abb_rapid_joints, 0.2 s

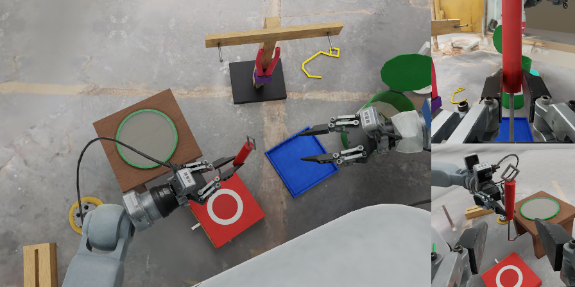R joints -133 30 61 114 51 15 -58, 227 -205 415, 32 90 -29, 91 -38 -17, 50. L joints 71 -58 1 -97 -25 -13 56, 264 -82 342, 7 -100 0, -99 -7 9, 18. Camera 123 30 1200, 22 -10 -97, -40 -92 0
T_ROB_R: MoveAbsJ [-132.7,30.3,61.2,114.3,50.8,15.1,-57.6], vmax, fine, tool0;
T_ROB_R: g_MoveTo 50.2;
T_ROB_L: MoveAbsJ [71.0,-58.4,0.7,-96.7,-24.6,-13.3,55.7], vmax, fine, tool0;
T_ROB_L: g_MoveTo 17.9;

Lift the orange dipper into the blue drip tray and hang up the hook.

T_ROB_R: MoveAbsJ [-132.5,30.2,61.2,114.2,50.9,15.1,-57.5], vmax, fine, tool0;
T_ROB_R: g_MoveTo 50.1;
T_ROB_L: MoveAbsJ [69.2,-60.9,2.5,-94.1,-25.2,-14.3,57.7], vmax, fine, tool0;
T_ROB_L: g_MoveTo 0.0;
